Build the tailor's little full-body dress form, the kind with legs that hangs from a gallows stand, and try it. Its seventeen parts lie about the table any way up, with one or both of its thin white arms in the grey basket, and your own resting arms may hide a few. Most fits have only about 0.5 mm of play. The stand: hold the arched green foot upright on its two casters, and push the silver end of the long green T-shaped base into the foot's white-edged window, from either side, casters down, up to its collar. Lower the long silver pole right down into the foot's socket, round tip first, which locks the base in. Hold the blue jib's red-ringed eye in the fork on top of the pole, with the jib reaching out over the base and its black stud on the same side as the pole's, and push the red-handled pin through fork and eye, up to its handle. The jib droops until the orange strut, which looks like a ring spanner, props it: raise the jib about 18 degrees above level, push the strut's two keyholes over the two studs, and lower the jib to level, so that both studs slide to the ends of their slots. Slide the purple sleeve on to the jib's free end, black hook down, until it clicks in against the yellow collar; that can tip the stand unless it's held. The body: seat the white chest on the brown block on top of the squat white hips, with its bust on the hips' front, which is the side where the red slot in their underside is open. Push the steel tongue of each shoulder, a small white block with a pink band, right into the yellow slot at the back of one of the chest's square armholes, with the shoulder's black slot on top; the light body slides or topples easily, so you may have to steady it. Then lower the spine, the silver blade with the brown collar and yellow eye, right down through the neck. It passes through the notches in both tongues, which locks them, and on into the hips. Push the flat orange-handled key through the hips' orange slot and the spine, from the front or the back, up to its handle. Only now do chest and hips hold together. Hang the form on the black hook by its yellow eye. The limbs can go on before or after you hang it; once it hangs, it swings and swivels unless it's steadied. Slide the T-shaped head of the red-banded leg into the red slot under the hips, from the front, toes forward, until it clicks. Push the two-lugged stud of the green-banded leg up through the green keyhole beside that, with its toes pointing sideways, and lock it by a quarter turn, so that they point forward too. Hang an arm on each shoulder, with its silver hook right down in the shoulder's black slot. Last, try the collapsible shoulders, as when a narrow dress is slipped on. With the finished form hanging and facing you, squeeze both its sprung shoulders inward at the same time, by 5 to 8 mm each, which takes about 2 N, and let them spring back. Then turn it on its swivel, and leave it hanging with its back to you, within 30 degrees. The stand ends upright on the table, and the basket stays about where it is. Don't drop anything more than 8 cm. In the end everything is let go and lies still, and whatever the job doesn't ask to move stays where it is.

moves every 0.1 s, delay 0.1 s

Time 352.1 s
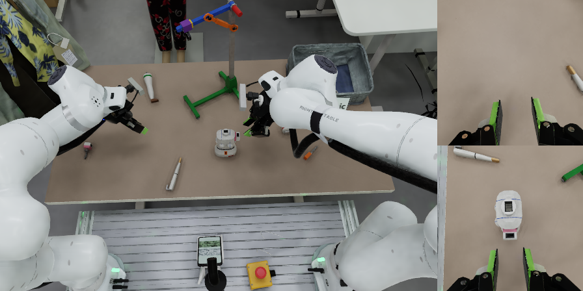C564 R524736381450587498499501600034e613639285 L428753391538592506573473438040e400640282

L431504499493479516500
L432502495494478516500
L433501494495477516500
L442499493496481514500
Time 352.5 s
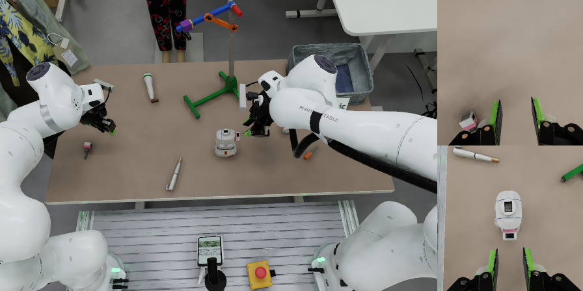C564 R524736381450587498499501600034e613639285 L399754389515599506594488469040e401640279

L450499493497484512500
L465499495498488509500
L474499496499491507500
L489499497500495504500
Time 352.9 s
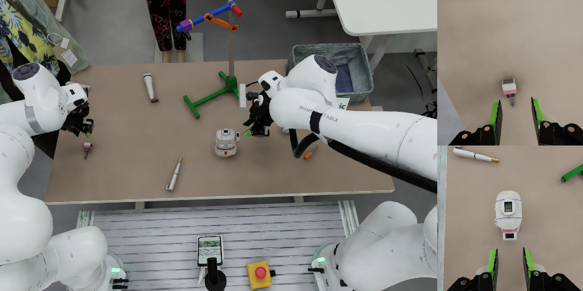C564 R524736381450587498499501600034e613639285 L383753387501600504599499489040e402640278

L496500498
hold
hold
hold
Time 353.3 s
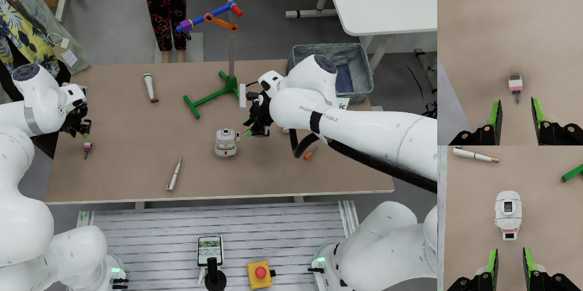C564 R524736381450587498499501600034e613639285 L382753386500600504599501490040e402640279

hold
L499511501
L500521501500501500500
L501530502
L500529502
L500525502
